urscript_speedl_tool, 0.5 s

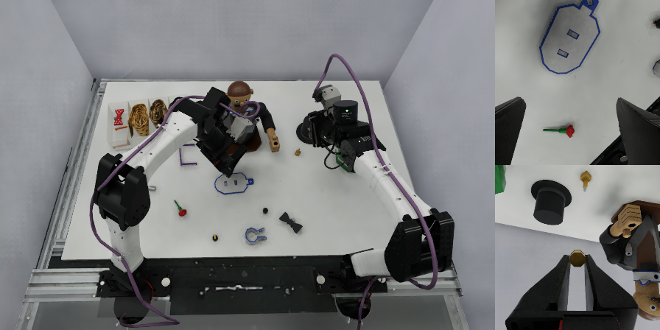R 221 771 562, -25 58 77, -93 8 -35, 17. L -57 833 483, 39 92 7, 60 -20 -78, 91. Camera 962, 2 87 50, 100 -3 0

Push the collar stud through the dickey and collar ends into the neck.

speedl(in_tool([0.000, 0.000, 0.000, 0.00, 0.00, 0.00]), a=5) # right
rq_move(255) # right
speedl(in_tool([0.044, 0.021, 0.086, 0.12, -0.36, 0.58]), a=5) # left
rq_move(0) # left
